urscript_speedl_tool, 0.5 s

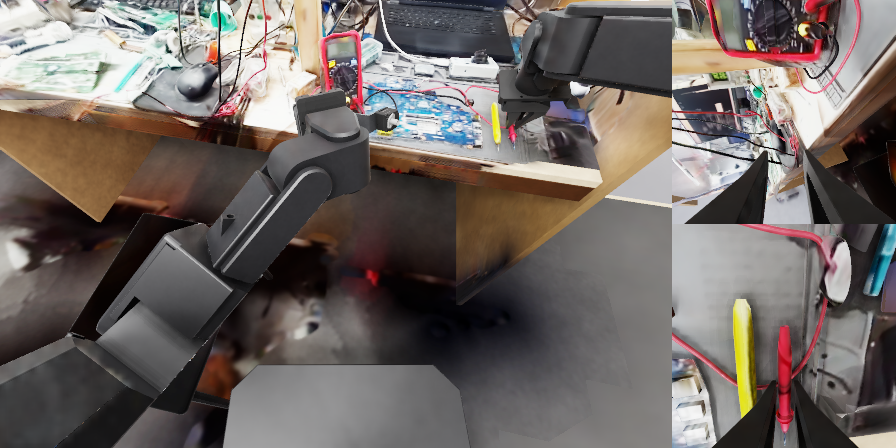R 337 390 454, 16 98 12, 97 -14 -18, 13. L -40 319 392, -30 35 89, 10 94 -33, 26. Base. Camera 411, 0 86 51, 100 0 0

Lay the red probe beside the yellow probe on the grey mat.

speedl(in_tool([-0.002, -0.014, 0.004, 0.01, 0.00, 0.00]), a=5) # right
rq_move(206) # right
speedl(in_tool([0.000, 0.000, 0.000, 0.00, 0.00, 0.00]), a=5) # left
rq_move(184) # left
set_base([0.000, 0.000, 0.000])
